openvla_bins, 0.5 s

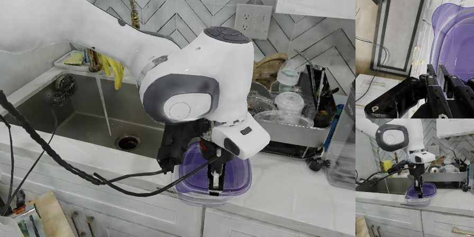R 80 152 598, 3 80 61, 13 -60 79, 12. Camera 569, 0 -80 -60

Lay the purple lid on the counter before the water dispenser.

175 136 118 126 139 137 0
